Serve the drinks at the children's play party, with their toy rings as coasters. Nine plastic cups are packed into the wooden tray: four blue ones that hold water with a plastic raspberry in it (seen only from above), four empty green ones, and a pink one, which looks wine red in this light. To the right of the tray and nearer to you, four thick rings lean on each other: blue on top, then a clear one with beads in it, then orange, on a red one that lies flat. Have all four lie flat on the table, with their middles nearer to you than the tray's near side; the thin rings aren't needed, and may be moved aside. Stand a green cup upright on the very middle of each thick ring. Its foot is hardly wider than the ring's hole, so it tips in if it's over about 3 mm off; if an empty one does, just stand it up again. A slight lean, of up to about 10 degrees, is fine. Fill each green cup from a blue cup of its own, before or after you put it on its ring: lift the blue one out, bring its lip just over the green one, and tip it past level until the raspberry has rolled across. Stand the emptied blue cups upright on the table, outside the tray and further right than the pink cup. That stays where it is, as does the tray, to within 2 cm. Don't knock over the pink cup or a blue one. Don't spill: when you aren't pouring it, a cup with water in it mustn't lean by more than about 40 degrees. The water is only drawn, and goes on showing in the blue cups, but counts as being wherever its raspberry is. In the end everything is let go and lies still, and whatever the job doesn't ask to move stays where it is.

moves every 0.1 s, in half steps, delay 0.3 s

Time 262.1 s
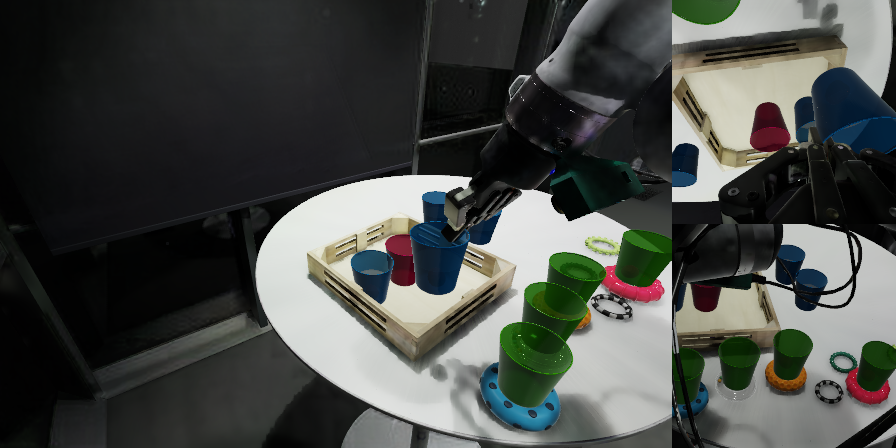C530 R541561348467591526416485447005e638445270

R557476423487510494495
R559476413486510493495
R545478429489508495495
R549480426489508495495
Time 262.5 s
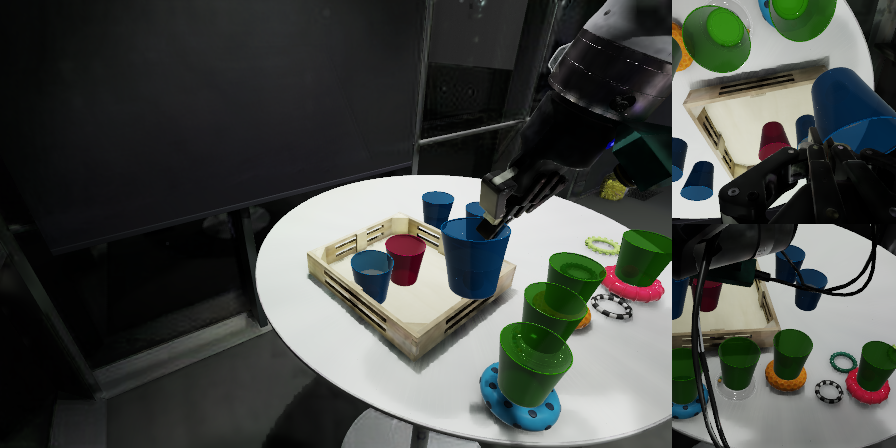C530 R549557338472594520413485453005e651442265

R555484422490508493495
R561488414486510491495
R548488432492508494495
R551496431491508496495
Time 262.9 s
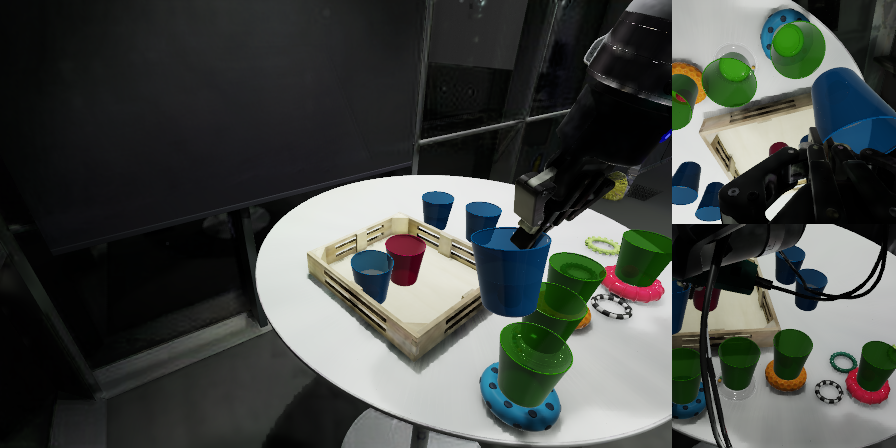C530 R555555328477596514410484459005e660442261

R554506428489510495495
R559514418486512491495
R547510434489510495495
R540526444487510494495
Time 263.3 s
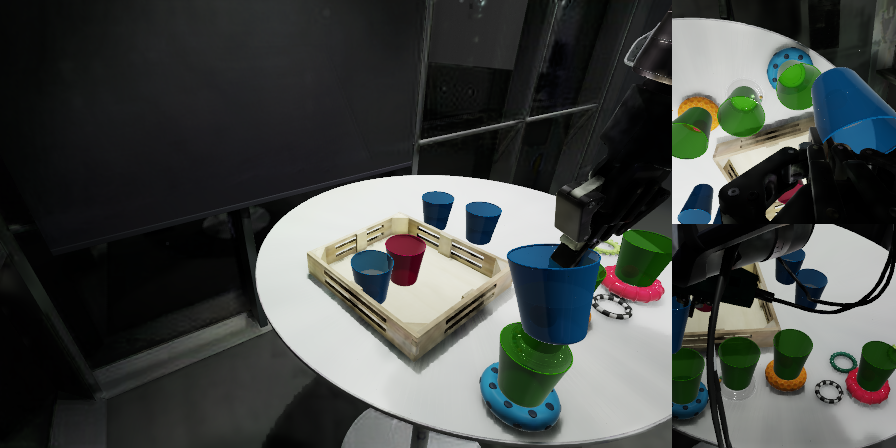C530 R562555318481598509408486463005e667442258

R537546451486512493495
R539564452482514491495
R526574468475512488495
R511578485469512485495
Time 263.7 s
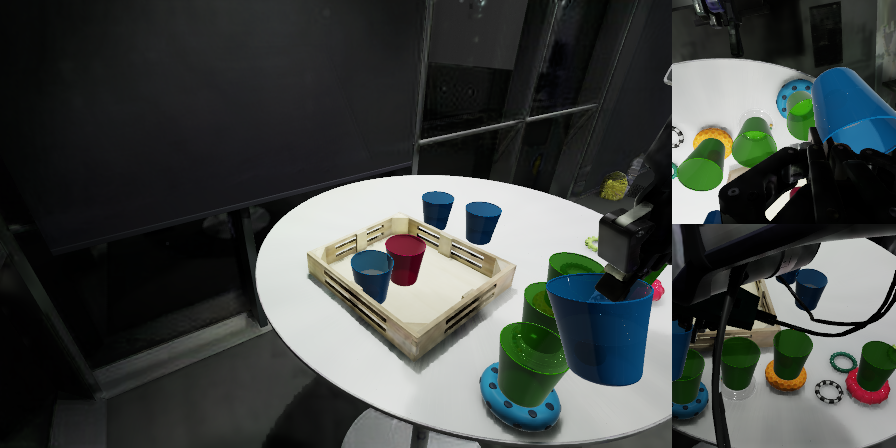C530 R568559310486599503406487469005e670442256

R502558501477506489495
R494544513471502486495
R490528515463500485495
R486516515456498486495
